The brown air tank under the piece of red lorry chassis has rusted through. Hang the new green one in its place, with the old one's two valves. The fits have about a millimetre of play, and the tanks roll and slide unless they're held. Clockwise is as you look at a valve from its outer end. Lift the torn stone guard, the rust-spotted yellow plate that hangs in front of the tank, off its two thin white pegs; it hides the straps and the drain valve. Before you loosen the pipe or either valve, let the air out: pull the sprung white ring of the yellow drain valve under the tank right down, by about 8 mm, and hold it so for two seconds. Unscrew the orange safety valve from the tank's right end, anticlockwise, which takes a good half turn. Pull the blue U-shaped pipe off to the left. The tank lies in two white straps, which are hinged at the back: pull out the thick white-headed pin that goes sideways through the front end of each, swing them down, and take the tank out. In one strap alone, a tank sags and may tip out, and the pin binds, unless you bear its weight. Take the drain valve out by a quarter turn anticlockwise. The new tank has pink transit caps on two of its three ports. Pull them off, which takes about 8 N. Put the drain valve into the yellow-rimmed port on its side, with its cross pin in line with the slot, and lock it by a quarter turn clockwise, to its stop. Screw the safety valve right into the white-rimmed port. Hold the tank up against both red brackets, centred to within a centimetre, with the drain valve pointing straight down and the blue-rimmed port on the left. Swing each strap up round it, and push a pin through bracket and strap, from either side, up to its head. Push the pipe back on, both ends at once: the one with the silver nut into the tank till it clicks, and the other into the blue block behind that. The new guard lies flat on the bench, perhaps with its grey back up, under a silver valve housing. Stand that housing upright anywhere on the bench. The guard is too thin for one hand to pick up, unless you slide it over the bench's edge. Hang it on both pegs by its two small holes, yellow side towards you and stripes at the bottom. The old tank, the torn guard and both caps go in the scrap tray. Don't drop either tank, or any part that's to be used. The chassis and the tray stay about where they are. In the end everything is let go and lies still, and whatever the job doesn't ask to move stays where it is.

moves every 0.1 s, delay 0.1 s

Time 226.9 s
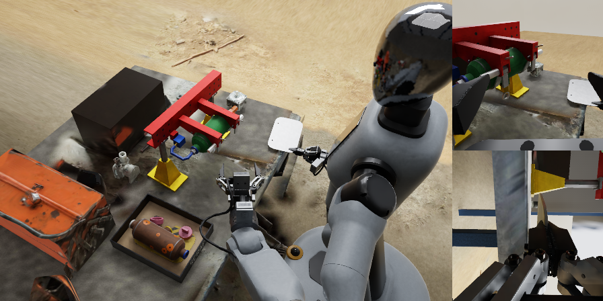C549 R568793508405500532500400500003e674718522 L514727435496506600600499504097e544682286

R494469490516494496498e511477506
R492480486528490493498
R490490486534488491498
R492495490540488489498e557497449
